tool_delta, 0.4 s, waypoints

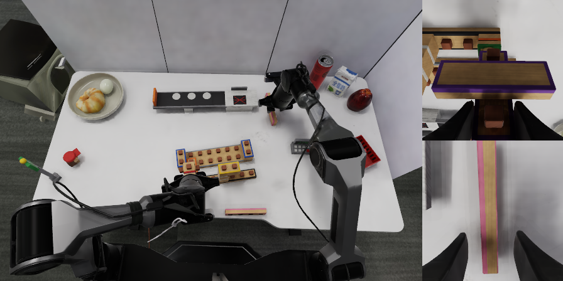R 220 802 494, -2 99 17, 99 0 12, 36. L -64 712 207, -9 87 49, -99 -1 -16, 31. Camera 859, -1 91 42, 100 1 0

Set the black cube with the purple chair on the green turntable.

R500500500500500500499 L501496500501500500469
